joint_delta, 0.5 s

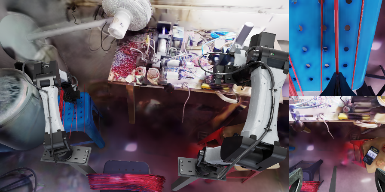R joints -12 77 98 -84 -6 -11, 276 -348 308, 46 1 -89, 1 -100 -1, 98. L joints 20 156 94 -30 0 3, 392 457 -201, -4 -1 -100, 29 -96 0, 2. Camera -192 -46 838, 55 3 -83, 10 -99 3

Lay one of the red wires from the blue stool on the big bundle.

L500480499494502505498
